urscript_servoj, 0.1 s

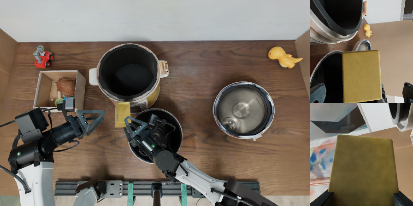R joints 60 91 33 68 15 104, 261 108 267, 70 69 17, -8 31 -95, 47. L joints 21 67 60 -56 70 -22, 270 187 295, 50 -81 -31, 5 -33 94, 79. Camera 156 0 858, 27 1 -96, 0 -100 -1
servoj([1.0538, 1.5969, 0.5821, 1.1915, 0.2600, 1.8111]) # right
rq_move(124) # right
servoj([0.3633, 1.1725, 1.0486, -0.9729, 1.2197, -0.3791]) # left
rq_move(37) # left

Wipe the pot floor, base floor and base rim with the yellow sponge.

rq_move(135) # right
servoj([0.2441, 1.1428, 0.9691, -0.7570, 1.1168, -0.6739]) # left
rq_move(35) # left
